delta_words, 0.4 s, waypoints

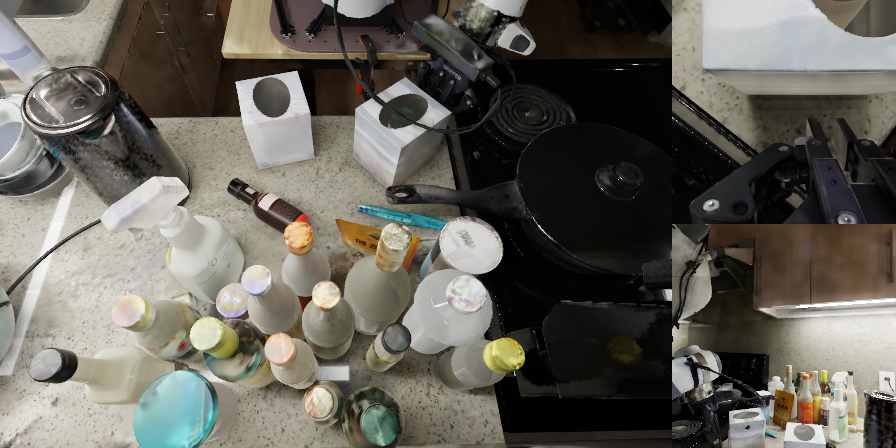R 180 548 506, -29 94 -20, -64 -4 77, 15. Camera 592, 0 90 45, 100 0 0

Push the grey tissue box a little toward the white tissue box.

R right 4 down 3 near 10 tipnear 2 cw 1 tipright 1 open 1
